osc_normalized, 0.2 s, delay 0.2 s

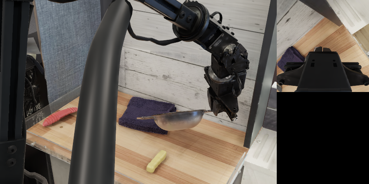R 363 -93 93, 40 11 -91, -56 -76 -34, 4. Camera -137 -254 409, 73 48 -49, 55 -84 0

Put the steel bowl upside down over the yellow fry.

[-0.019, 0.081, 0.057, -0.308, 0.063, 0.173, 1.00]
